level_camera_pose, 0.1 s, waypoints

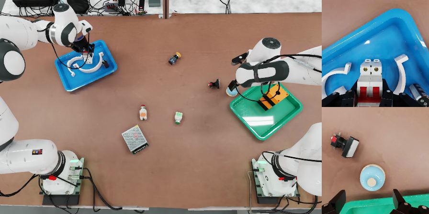R 391 981 481, -1 100 -1, 87 2 50, 84. L -468 995 711, -2 100 -1, 100 2 -1, 38. Camera 1064, -2 94 35, 100 3 0
R598745370499600499587502550084 L383749428498600499600502499038

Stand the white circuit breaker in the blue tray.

R597747372501600499586500550084 L383749428500600500600500497000
